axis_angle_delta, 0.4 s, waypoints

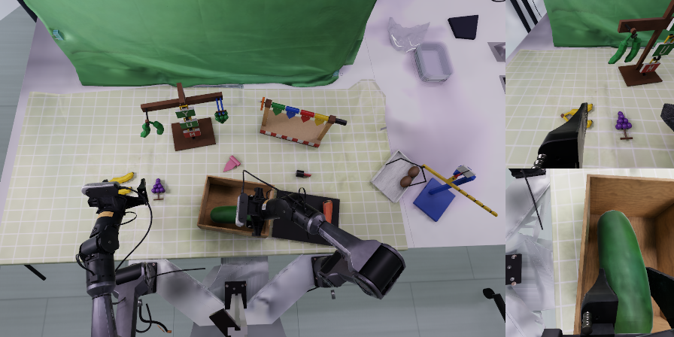R 174 -34 88, 6 49 -87, 100 -10 1, 51. L 253 312 192, 82 0 -57, 0 -100 0, 97. Camera 22 1 1045, 30 -7 -95, -4 -100 6

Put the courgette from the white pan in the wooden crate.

right position: -0.1 0.1 0.0; rotation: 0.35 0.11 0.93 0.2; gripper: 6.4
left position: 0.0 0.0 0.0; gripper: 9.9
